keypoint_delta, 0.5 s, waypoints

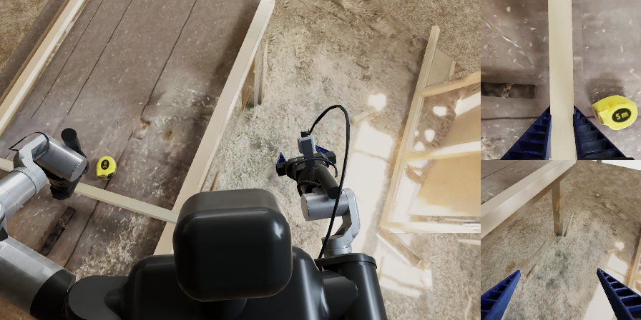R 156 1144 510, -17 56 81, 98 -2 22, 103. L -513 1175 413, -28 96 10, 33 0 94, 27. Camera 1260, -1 92 39, 100 1 0

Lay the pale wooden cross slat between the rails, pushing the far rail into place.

L437495520496502472515502523
